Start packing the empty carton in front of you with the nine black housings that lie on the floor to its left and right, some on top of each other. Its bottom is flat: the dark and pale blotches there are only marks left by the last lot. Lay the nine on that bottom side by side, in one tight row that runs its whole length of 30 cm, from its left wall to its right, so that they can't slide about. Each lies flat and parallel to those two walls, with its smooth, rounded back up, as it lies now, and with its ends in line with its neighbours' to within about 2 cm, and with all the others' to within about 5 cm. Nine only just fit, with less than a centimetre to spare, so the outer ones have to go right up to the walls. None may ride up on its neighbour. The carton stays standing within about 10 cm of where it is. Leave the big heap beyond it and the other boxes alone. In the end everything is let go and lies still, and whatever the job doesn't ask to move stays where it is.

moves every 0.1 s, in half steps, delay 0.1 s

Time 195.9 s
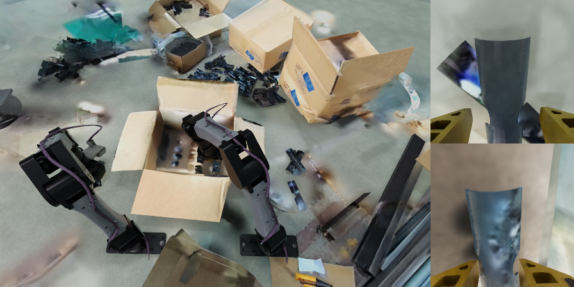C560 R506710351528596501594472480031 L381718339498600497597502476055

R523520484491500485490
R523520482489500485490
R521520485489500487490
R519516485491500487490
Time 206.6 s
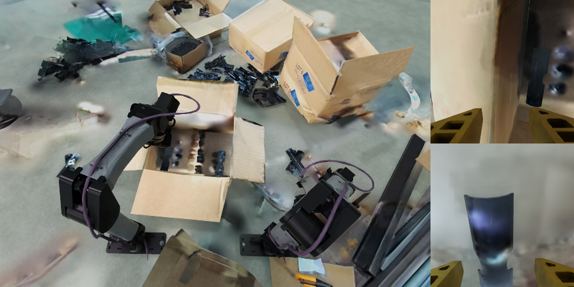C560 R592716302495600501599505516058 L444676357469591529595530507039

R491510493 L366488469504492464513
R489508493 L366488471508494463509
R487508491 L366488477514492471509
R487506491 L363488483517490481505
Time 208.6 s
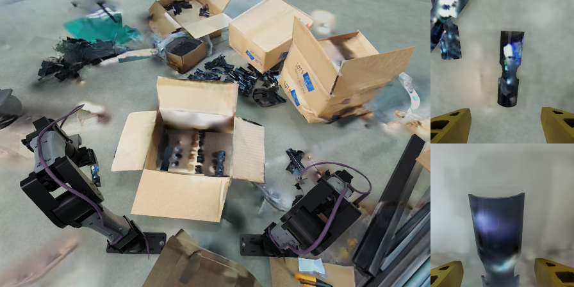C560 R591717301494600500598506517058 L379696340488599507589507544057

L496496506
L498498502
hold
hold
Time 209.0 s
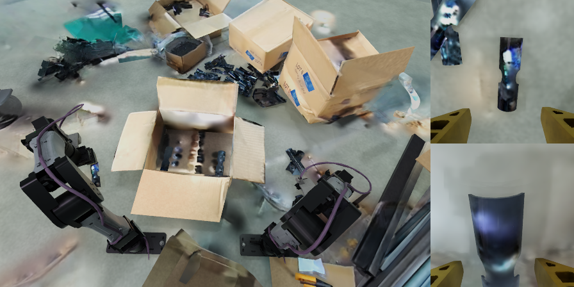C560 R591717301494600500598506517058 L378696341488599509590507543057

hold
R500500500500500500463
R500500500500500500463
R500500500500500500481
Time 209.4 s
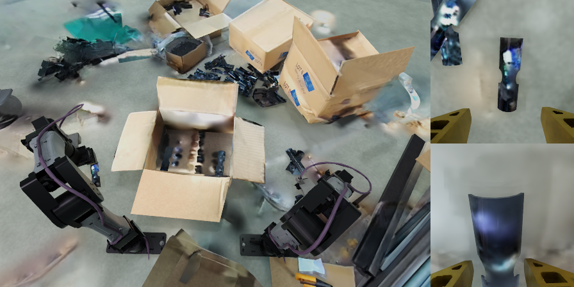C560 R591717301494600500598506517036 L378696341488599510590507543057

R500500500500500500491
R500500500500500500491
R500500500500500500491
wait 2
R496496498
R494494494498500502490
R489470491500502500490
R485450489502502498490
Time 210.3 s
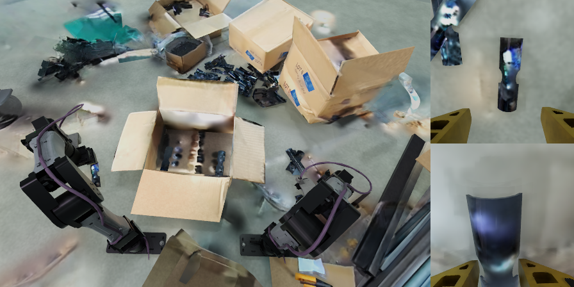C560 R590716301494600500598506517031 L378696341488599510590507543057

R481408493507506489490
R480378499513510485490
R461352517521518483490
R438342530527522484490
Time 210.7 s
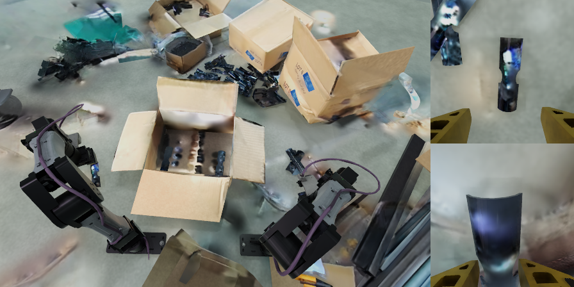C560 R589701301503600508599496514031 L378696341488599510590507543057

R403352551532526498490
R384364564539530507490
R369398577536530524490
R363422584532532534490
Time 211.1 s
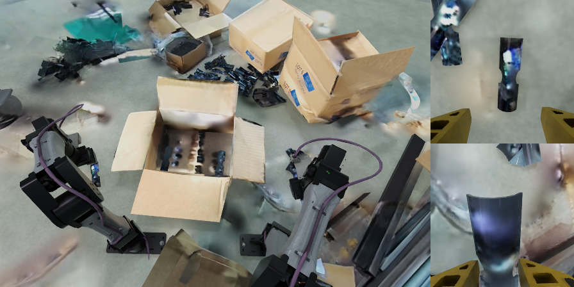C560 R573676311509595528599487511031 L378696341488599510590507543057

R364454588521532541490
R362472594515532541490
R362488598507532540490
R359486604509530537490
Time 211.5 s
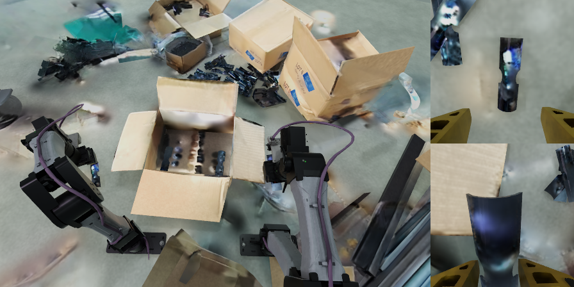C560 R550670321494594534600504507031 L378696341488599510590507543057

R357482610508530534490
R351478610510528531490
R349478611508526528490
R349482607506524526490
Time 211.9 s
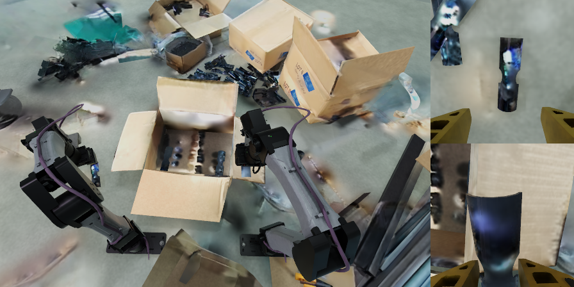C560 R527672334484594530599517499031 L378696341488599510590507543057

R366484595505520520490
R384484584507518518490
R416486564509512511490
R439486550509508509490
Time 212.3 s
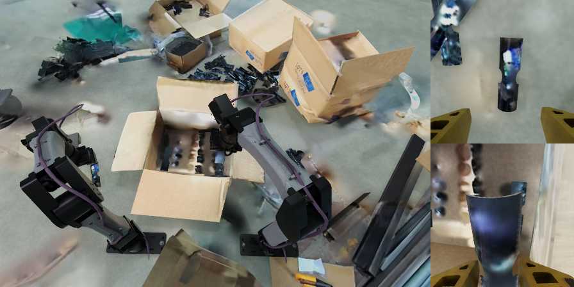C560 R507672345478593529597525493031 L378696341488599510590507543057

R462488537508506505490
R474490528508504505490
R481492521508502503490
R481494521508502503490
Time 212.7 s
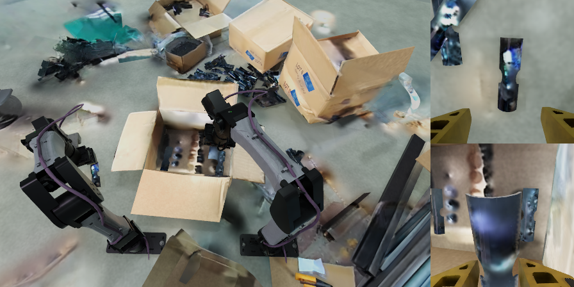C560 R503671348477593529596526490031 L378696341488599510590507543057

R483494521508502503490
R483494521508502503490
R483494521508500501490
R487494517508500501490
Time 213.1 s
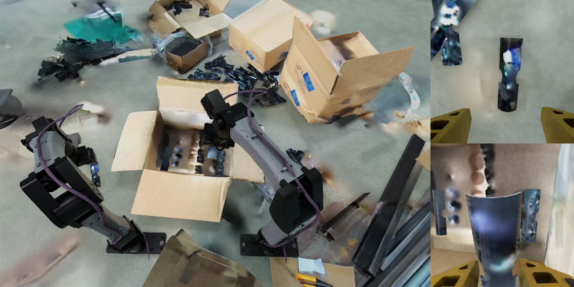C560 R502671348477592530596527490031 L378696341488599510590507543057

R495496512
R500498506
R504500504
hold
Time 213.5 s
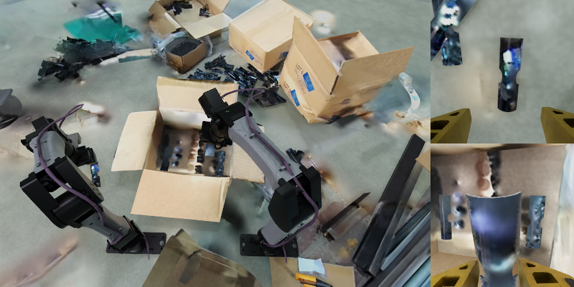C560 R501670350476591533595529491031 L378696341488599510590507543057

hold
R504502498
R502502498
hold
R502502498
R502502498
hold
R502502498
R502514496494502498490 L498512502498502498500
R502526496490502495490 L496524504496506498500
R498564496479504489490 L496560504489510493500
R496598494467506482490 L498598504481514485500
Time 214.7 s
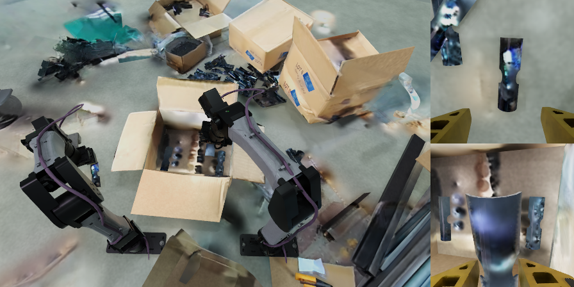C560 R501671351477592533596528490031 L378696341488599510590507543057

R492640497458506477490 L500622500477512482500
R490658495454506475490 L504626496477510480500
R488656497464504478490 L504592496483506487500
R486646499473504484490 L500566500489504491500
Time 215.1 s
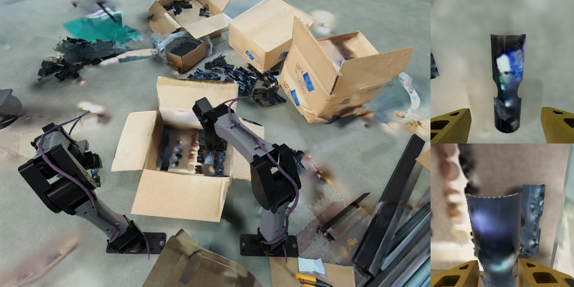C560 R500693351489599513598513483031 L378711341496600499592504538057

R488614501485502493490 L502546498494504494500
R494596496492502495490 L504540498496502496500
R499564490494500496490 L504536496496502496500
R499542490 L507536491494502494500
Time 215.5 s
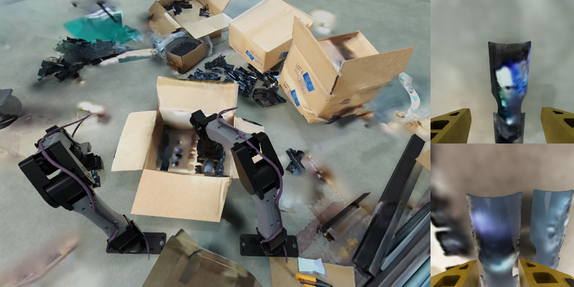C560 R499711351494600504598506481031 L378716342497600498593503537057

R499526490 L507532491494502494500
R501518488494500496490 L509530491494502494500
R501516486494500496490 L509530489494502494500
R503514486492500497490 L509530491494502494500
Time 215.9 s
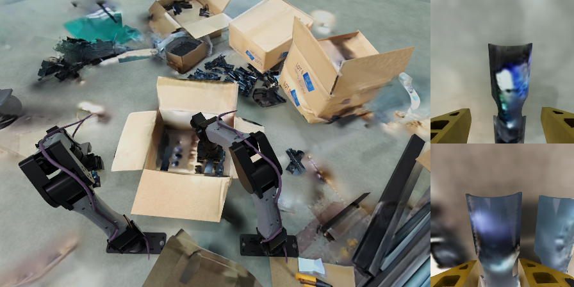C560 R499714352494600505598507480031 L378716342497600499593503537057

R503514486492498497490 L509528491494502494500
R503514484492498495490 L507524491494502494500
R501512486494498496490 L504514496
R501506490 L502504498
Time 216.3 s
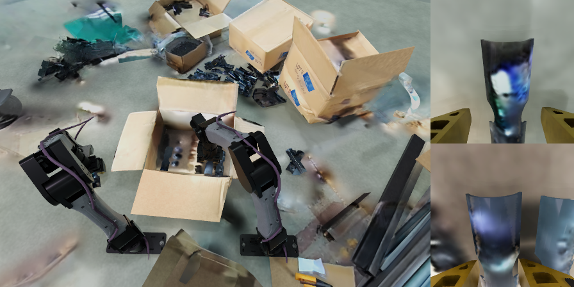C560 R499715351495600504598506481031 L379720341499600496593502537057

R501502492
R501502492
R501502492
R501502492
R501502492
R501502492
R501502492
R501502492
R501502492
R502500496
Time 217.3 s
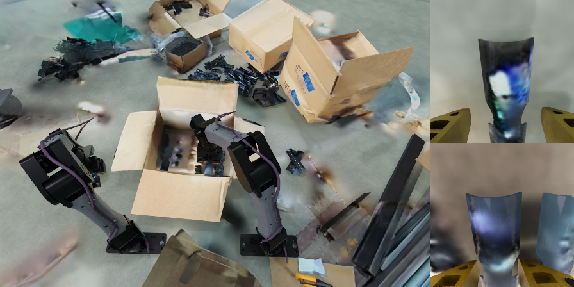C560 R499716350495600503598505481031 L379720340500600496593502536057

hold
hold
R502500500500502500514 L500498500500500500464
R502500500500502500511 L500498500500500500464
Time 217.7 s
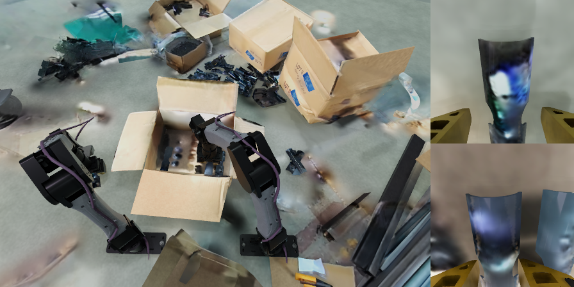C560 R499716350496600502598505481032 L379720340500600496593502536049

R502500502500502500507 L500498500500500500480
R502498504 L500498500500500500490
R501480508504502502500 L500496500500500500490
R499462510508502503500 L500492500500500500491
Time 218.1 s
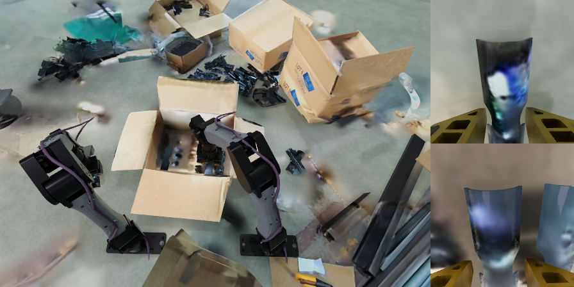C560 R499716349496600501598505481042 L379720340500600495593502536031

R499420510517500509500 L502468498504500504490
R499378510525500514500 L502444498509500507490
R499330516536498522500 L500398500517500515490
R501308518544496525500 L500362500523500518490
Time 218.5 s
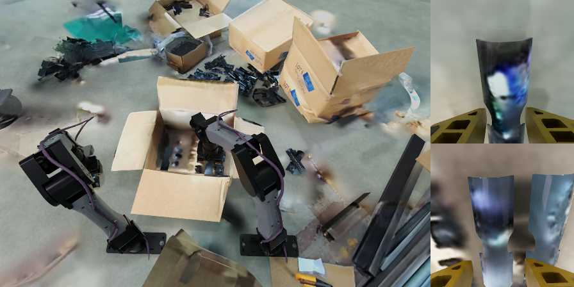C560 R499708348493600505598507481041 L379717340499600496593502536031

R525320518544488521500 L500338500528500522490
R548336521543480515500 L500328502530500524490
R590370526540474505500 L498338504528500524490
R620396526538470495500 L498350504528500522490
